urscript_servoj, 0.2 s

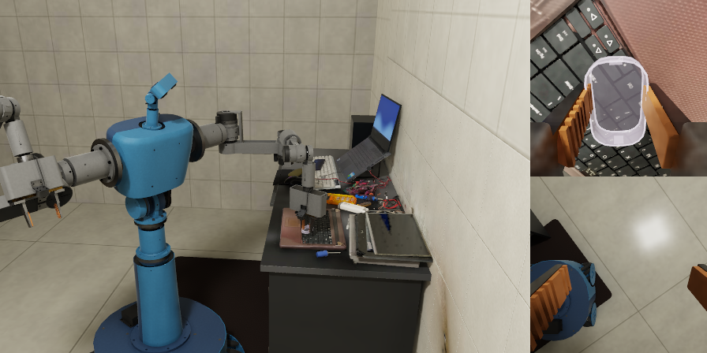R joints -102 0 112 -71 131 29, 263 -492 321, 38 -1 -93, -2 -100 0, 68. L joints -14 57 -75 -92 91 45, 499 341 59, 0 0 -100, -100 -5 0, 29. Base. Head 36 52. Camera 1411 -944 834, -62 71 -34, 75 66 0
servoj([-1.7862, 0.0081, 1.9466, -1.2471, 2.2827, 0.4978]) # right
rq_move(0) # right
servoj([-0.2397, 0.9993, -1.3055, -1.5972, 1.5956, 0.7833]) # left
rq_move(147) # left
set_base([0.000, 0.000, 0.0000])
set_head([0.6207, 0.8990])

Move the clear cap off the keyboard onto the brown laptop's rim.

servoj([-0.2406, 0.9910, -1.3109, -1.6038, 1.5978, 0.7804]) # left
rq_move(164) # left
set_base([0.000, 0.000, 0.0003])
set_head([0.6187, 0.8993])
